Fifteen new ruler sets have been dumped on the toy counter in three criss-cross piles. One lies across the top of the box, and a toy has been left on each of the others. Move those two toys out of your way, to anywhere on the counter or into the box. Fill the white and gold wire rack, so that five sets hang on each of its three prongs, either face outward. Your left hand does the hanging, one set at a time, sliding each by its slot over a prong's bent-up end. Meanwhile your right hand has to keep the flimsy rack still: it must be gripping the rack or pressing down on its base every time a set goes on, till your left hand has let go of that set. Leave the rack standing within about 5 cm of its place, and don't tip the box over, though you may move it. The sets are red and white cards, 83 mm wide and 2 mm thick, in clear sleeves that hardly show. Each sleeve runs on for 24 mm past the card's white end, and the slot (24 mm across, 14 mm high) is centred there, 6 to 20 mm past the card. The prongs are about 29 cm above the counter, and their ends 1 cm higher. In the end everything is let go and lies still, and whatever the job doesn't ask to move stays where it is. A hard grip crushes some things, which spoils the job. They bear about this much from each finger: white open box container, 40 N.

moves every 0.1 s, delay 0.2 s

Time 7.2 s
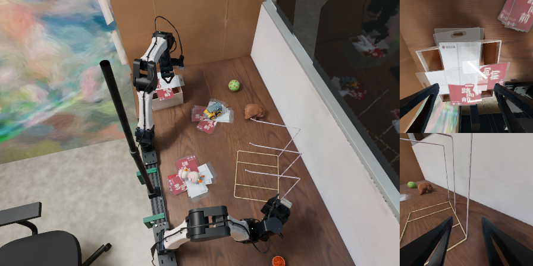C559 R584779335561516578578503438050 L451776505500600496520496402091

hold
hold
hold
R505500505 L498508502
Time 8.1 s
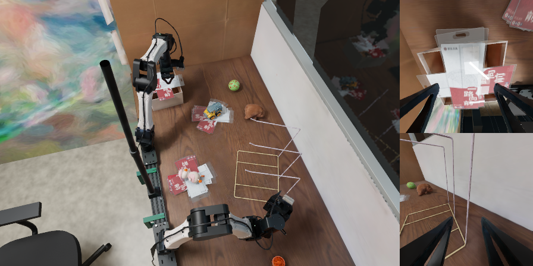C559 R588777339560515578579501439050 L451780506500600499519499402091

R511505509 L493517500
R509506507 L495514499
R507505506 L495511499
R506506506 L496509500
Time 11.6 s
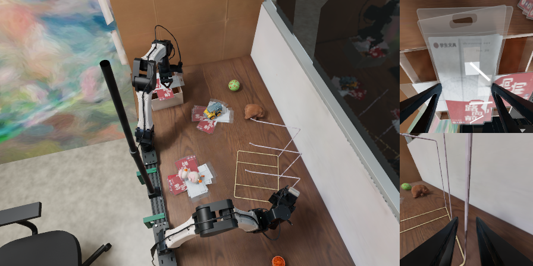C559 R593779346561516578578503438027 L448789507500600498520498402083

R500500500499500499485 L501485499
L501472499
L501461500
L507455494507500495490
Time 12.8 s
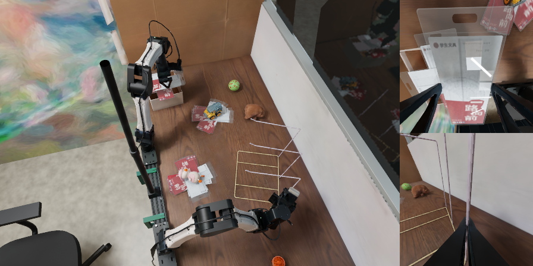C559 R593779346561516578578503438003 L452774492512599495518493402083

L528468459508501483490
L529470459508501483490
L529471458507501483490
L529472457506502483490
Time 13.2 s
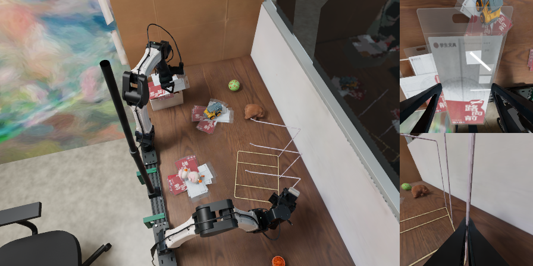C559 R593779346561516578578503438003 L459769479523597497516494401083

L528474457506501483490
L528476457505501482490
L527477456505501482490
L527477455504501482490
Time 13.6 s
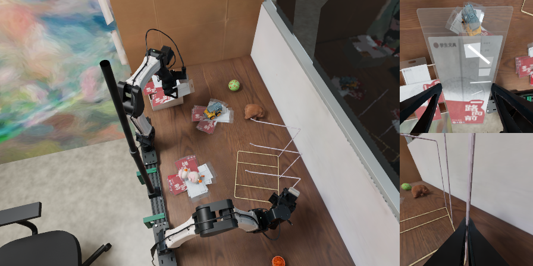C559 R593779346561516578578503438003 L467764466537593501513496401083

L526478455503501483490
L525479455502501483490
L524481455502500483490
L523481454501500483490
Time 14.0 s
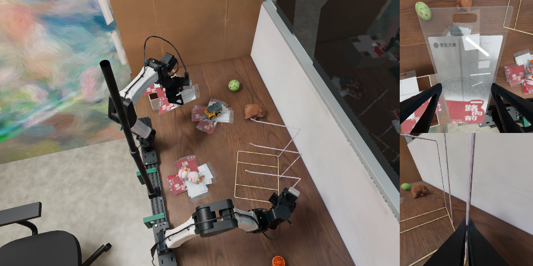C559 R593779346561516578578503438003 L475761454549587502509498400083

L522482454500500483490
L521483455500499483490
L519485455499499484490
L516486457499498485490
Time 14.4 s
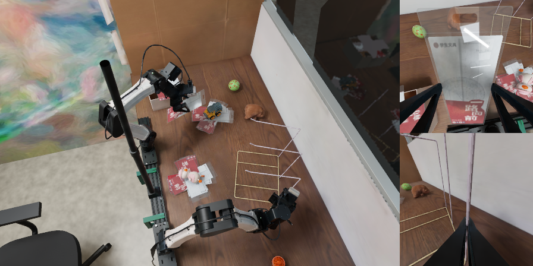C559 R593779346561516578578503438003 L484759440562579502504499400082

L515487460499497486490
L514488463499496486490
L514488465499495486490
L513488467499494486490
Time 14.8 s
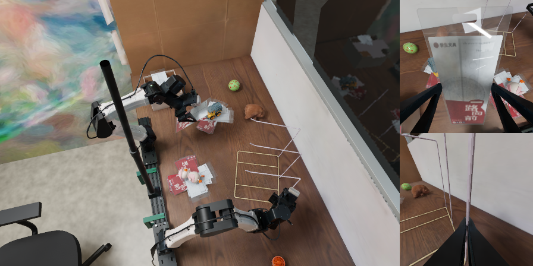C559 R593779346561516578578503438003 L491757427571571499499499400083

L513488468499494485490
L513489471499494485490
L512489472499493485490
L513488473499494485490
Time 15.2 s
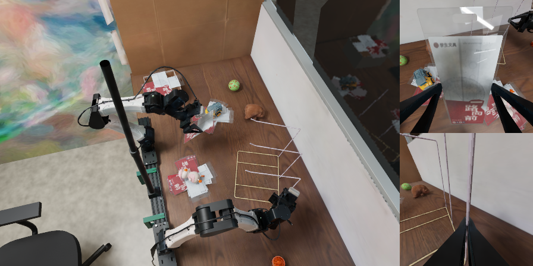C559 R593779346561516578578503438003 L499757413579562495494500400083

L514489473498494485490
L514491474498494485490
L513492473498495486490
L513493474499496486490
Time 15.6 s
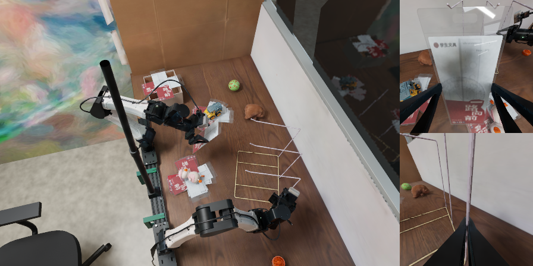C559 R593779346561516578578503438003 L507757398587549494492500400083

L513493473499496486490
L512494472499497486490
L512495472498498486490
L511497472498498486490
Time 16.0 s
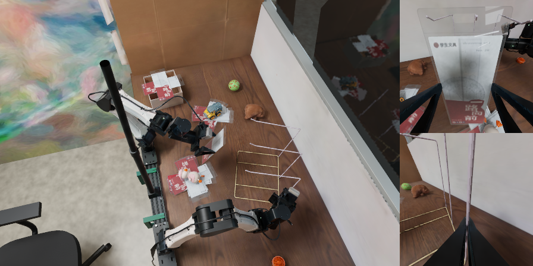C559 R593779346561516578578503438003 L513758385593537492491501400083

L510499472498499487490
L510501471499499488490
L510500470500500488490
L510501469500501488490
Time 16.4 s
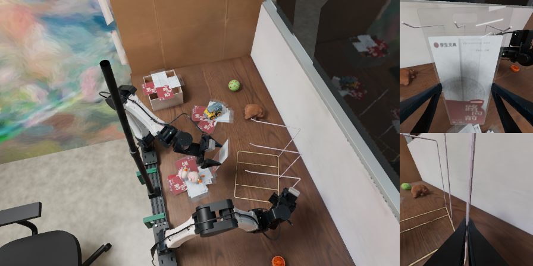C559 R593779346561516578578502438003 L520761373597524489489499401083

L509501471500501488490
L505498482501500492490
L504494484501500493490
L505485484498500490490
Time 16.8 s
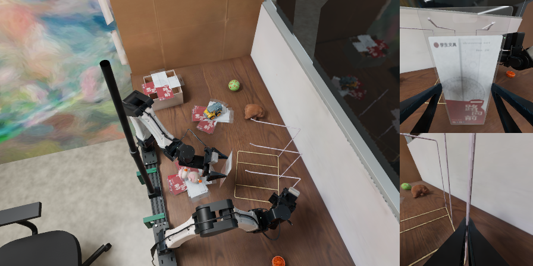C559 R593779346561516578578502438003 L524765363598515487487500401083

L506484481497501490490
L506482482497501491490
L504476486497501491490
L505473489496500492490
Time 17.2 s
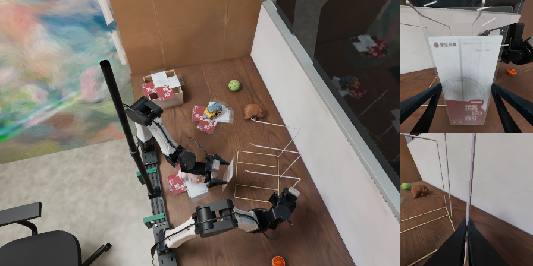C559 R593779346561516578578502438003 L526770359598512486485503401083

L506473490496500492490
L507473490495500492490
L507474491496500493490
L508474491496501493490
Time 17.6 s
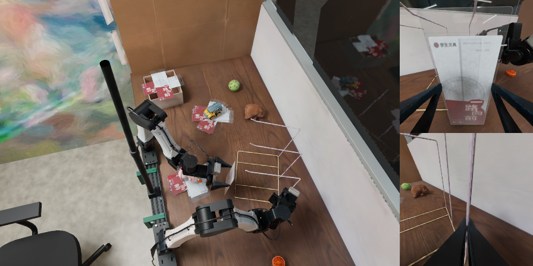C559 R593779346561516578578502438003 L528771357598509485485503401083

L508472491495501492490
L505473492495501493490
L502473494496501494490
L501472495496501494490
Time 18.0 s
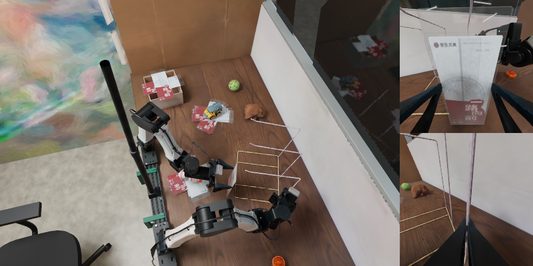C559 R593779346561516578578502438003 L530771355599508485485504401083

L501472495496501494490
L501472495496501494490
L501472495496501494490
L500475496496501494490
L499479497496501495490
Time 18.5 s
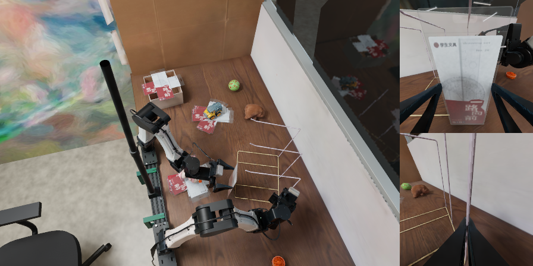C559 R593779346561516578578502438003 L531770354599506485485503401083

L499483498497501496490
L499488499498500498490
L499494499
L499498500
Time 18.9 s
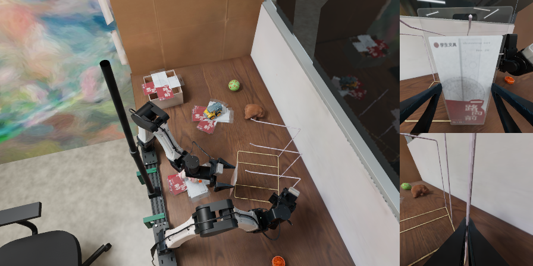C559 R593779346561516578578502438003 L531765354599502485485501401083

hold
L500502501
L500502501
hold
hold
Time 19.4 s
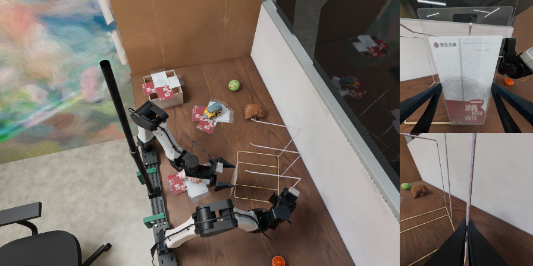C559 R593779346561516578578502438003 L531764354599502485485501401082

hold
L504500498
L507498496
L509497495
L509501495
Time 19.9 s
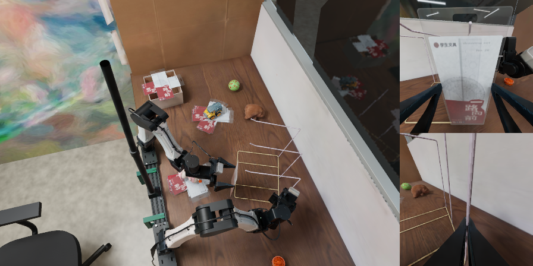C559 R593779346561516578578502438003 L532764353599502485485501401082

L508505495
L509508495501499502490
L510511495
L510513495502499502490
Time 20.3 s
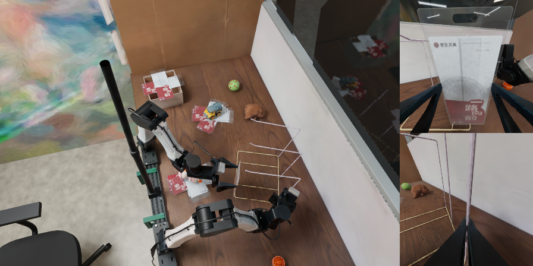C559 R593779346561516578578502438003 L534760351599499485485500401082

L508515497502499503490
L506515499502499503490
L504514500502499502490
L504514500502499502490
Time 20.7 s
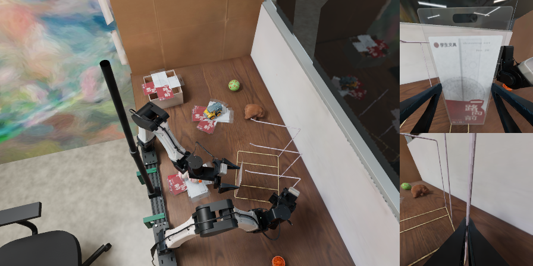C559 R593779346561516578578502438003 L535760350599499485485500401082

L504515500502499502490
L504514500502499502490
L503511501
L502505502
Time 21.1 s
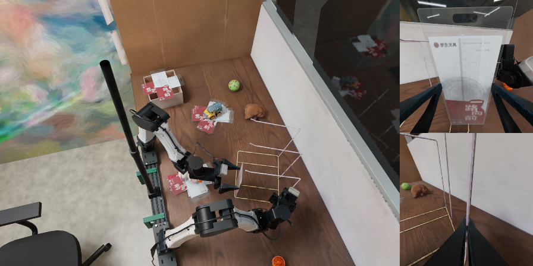C559 R593779346561516578578502438003 L536762350599501485485501401082

L502502502
L501501502
L501501502
hold
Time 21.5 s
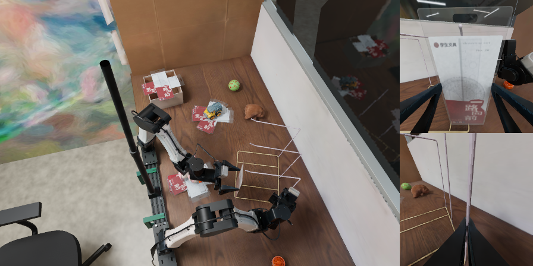C559 R593779346561516578578502438003 L536763350599502485485501401082

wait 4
L502500500
L504500500
L506500500
L506500499
L506500498
L506501497
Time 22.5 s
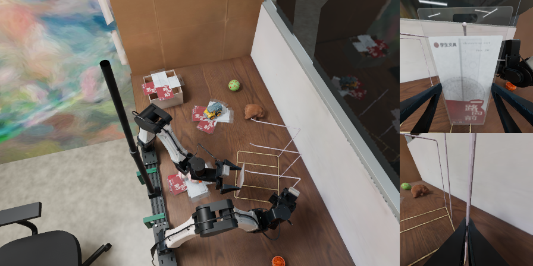C559 R593779346561516578578502438003 L537763351599501487487501401082

L507503497
L507506497
L509508495
L510508494500503501490
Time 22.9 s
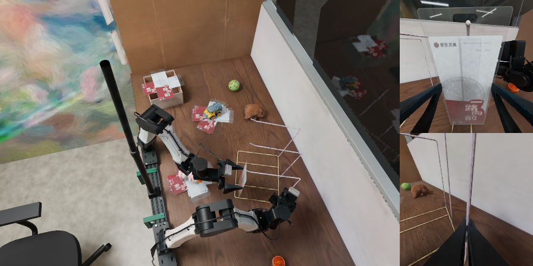C559 R593779346561516578578502438003 L540763351599501488488501401082

L512506494500503500490
L512503494500503500490
L508502494500503500490
L507501494500504500490
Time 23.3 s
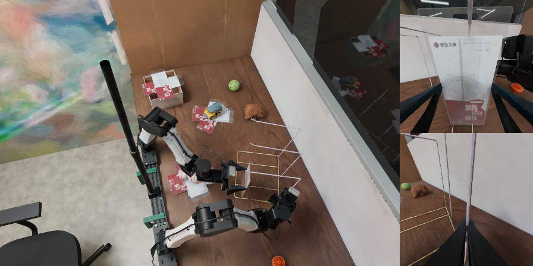C559 R593779346561516578578502438003 L544766351599502489489501401082

L507502494500503501490
L508502494500503501490
L508503494500503501490
L508504495501503501490
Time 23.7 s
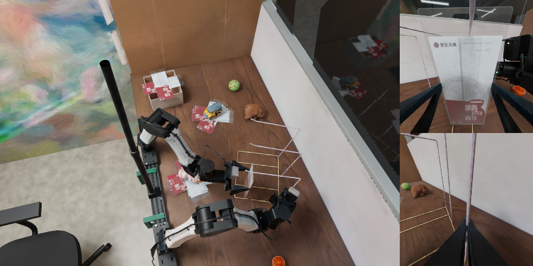C559 R593779346561516578578502438003 L547766351599501489488500401082

L508505495501503501490
L506505495501503501490
L503504494501503501490
L500503494501503501490
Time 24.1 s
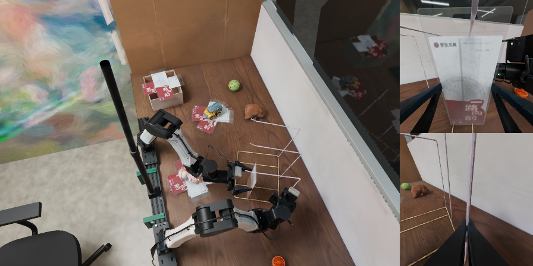C559 R593779346561516578578502438003 L550766351599501489489500401082

L499502495501503501490
L499503495501503501490
L499503495501503501490
L499502496
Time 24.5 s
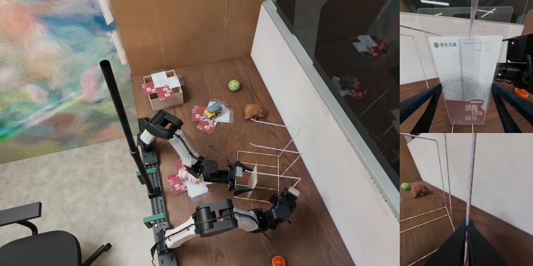C559 R593779346561516578578502438003 L550767350599501488488500401082

L500502497
L500501498
hold
hold
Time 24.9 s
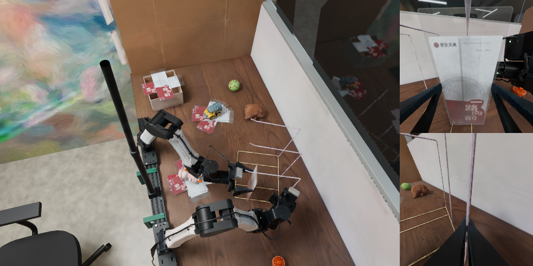C559 R593779346561516578578502438003 L550767350599502486486501401082

hold
L500500500500500500514
L500500500500500500510
L500500500500500500507
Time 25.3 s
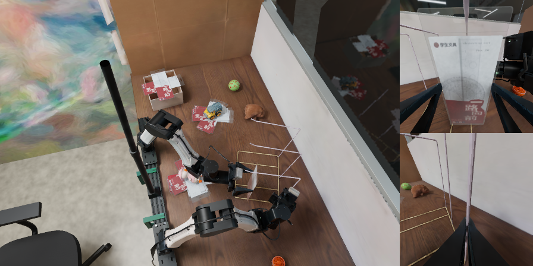C559 R593779346561516578578502438003 L550767349599502486486501401083

hold
L487501502
L474501503
L461502510500498502500
L454494515499496503500
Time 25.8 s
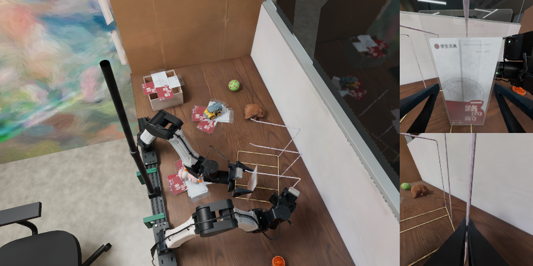C559 R593779346561516578578502438003 L549769350599503486486501401091

L461485515498494501500
L467486525497489504500
L469494535498485508500
L472494537497484507500
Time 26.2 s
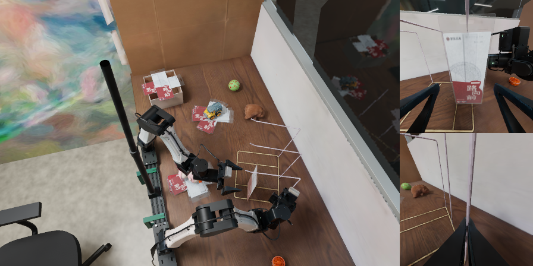C559 R593779346561516578578502438003 L538769352599507487487504401091

L473490540494483506500
L472493542494482507500
L472493540494483506500
L473491541493483505500
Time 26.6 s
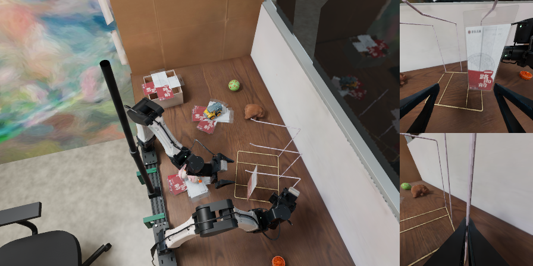C559 R593779346561516578578502438003 L531769362598520501500506400091

L472494543493482506500
L474494542492483505500
L475492542491482503500
L476491543490481503500
